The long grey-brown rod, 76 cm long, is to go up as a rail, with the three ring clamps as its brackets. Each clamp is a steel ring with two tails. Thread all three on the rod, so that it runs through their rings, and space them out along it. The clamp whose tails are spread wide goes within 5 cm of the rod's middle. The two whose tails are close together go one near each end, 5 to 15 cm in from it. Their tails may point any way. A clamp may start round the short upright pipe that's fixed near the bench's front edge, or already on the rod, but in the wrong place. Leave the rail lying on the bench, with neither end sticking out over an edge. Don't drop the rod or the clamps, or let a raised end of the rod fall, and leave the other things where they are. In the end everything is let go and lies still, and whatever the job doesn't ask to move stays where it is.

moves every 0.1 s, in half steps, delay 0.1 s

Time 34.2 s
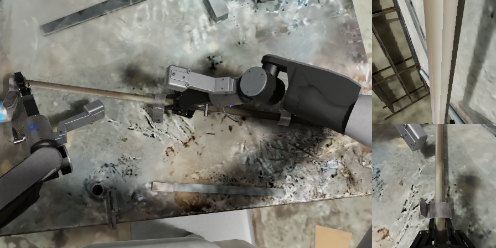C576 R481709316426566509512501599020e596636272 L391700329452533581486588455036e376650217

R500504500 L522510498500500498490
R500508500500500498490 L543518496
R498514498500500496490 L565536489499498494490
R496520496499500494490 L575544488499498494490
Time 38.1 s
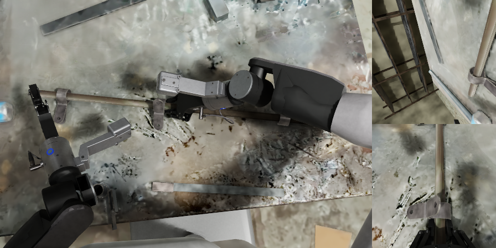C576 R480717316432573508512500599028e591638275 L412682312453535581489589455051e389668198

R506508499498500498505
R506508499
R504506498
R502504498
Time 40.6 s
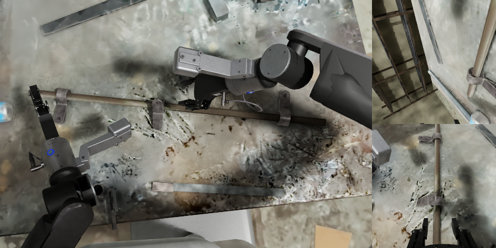C576 R491689315432573508512500599040e603627267 L412682312453535581489589455051e400675191

hold
hold
hold
hold
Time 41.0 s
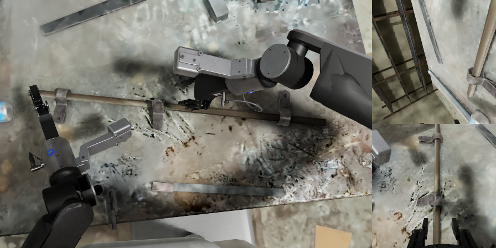C576 R491689315432573508512500599040e603627267 L412682312453535581489589455051e400675191

hold
hold
hold
hold
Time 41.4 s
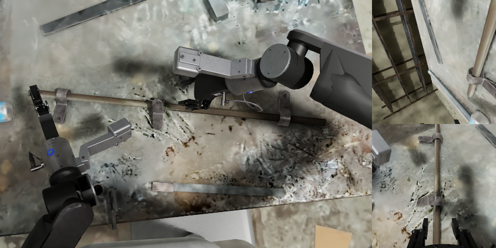C576 R491689315432573508512500599040e603627267 L412682312453535581489589455051e400675191

hold
hold
hold
hold
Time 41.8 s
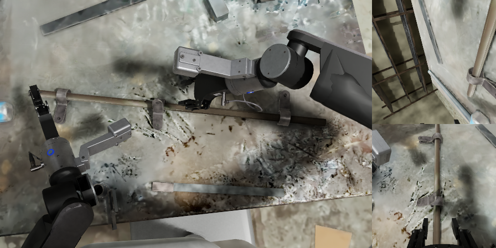C576 R491689315432573508512500599040e603627267 L412682312453535581489589455051e400675191

done
